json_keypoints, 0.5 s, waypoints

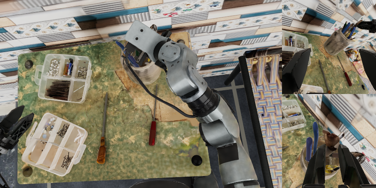R 439 42 239, 59 55 -60, 76 -62 18, 17. L 279 347 232, 76 -63 -16, -43 -67 60, 72. Camera 148 -9 848, 24 9 -97, -7 -99 -11
{"right": {"points": [368.7, -23.7, 311.3, 425.0, 53.1, 236.0, 453.0, 30.4, 242.7]}, "left": {"points": [187.8, 423.0, 251.3, 259.2, 316.4, 259.9, 299.0, 378.5, 204.6]}}

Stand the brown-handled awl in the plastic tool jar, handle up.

{"right": {"points": [378.7, -21.7, 277.5, 438.8, 47.5, 199.4, 454.2, 35.1, 202.7]}, "left": {"points": [187.8, 422.8, 251.4, 259.1, 316.3, 260.0, 299.0, 378.3, 204.8]}}
